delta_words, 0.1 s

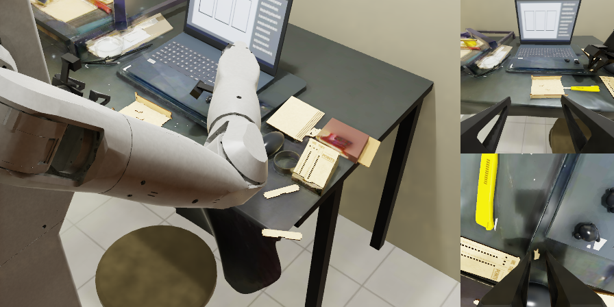R -14 998 1171, -12 99 3, 37 2 93, 24. L -345 895 1182, 57 40 72, 78 1 -63, 89. Camera 1025, 0 68 73, 100 1 0

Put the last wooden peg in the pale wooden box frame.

R left 1 down 6 tipaway 0 open 1 L right 0
